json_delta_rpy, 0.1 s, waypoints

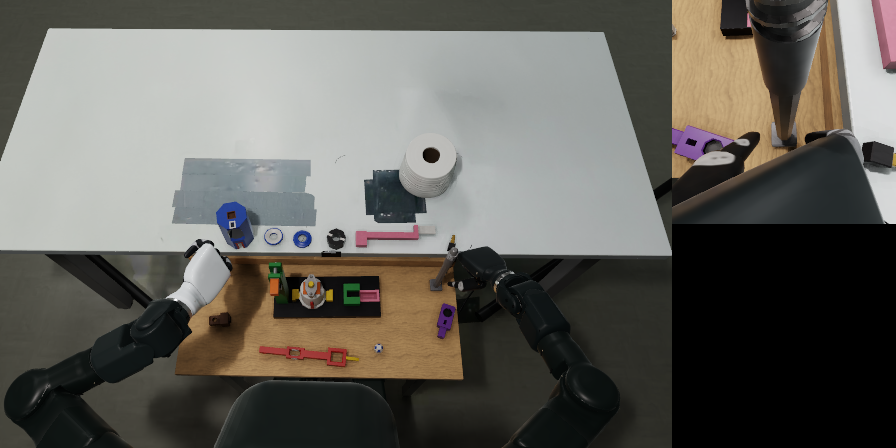R 509 -288 13, -1 61 -79, 100 2 0, 35, tips -17 85 195, -10 135 187, -19 101 133, -40 110 125, -61 122 120. L 438 251 176, 29 25 -92, 66 -75 0, 23, tips 61 97 162, 52 155 157, 50 112 118, 72 114 107, 94 120 97. Camera 77 -37 1145, 44 2 -90, 5 -100 0

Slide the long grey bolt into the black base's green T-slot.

{"right": {"position": {"x": 0.6, "y": 0.4, "z": -0.3}, "rotation": {"roll": -0.1, "pitch": 0.0, "yaw": -0.5}, "grip": 0.33, "thumb": {"thumb_x": 0.0, "thumb_y": -0.1, "thumb_z": 0.0}, "index": {"index_x": 0.0, "index_y": 0.1, "index_z": 0.0}}, "left": {"position": {"x": 0.2, "y": 12.2, "z": 0.7}, "rotation": {"roll": -1.5, "pitch": 1.5, "yaw": 0.4}, "grip": 0.28, "thumb": {"thumb_x": -0.1, "thumb_y": 1.1, "thumb_z": 0.0}, "index": {"index_x": -0.1, "index_y": -0.6, "index_z": -0.1}}}
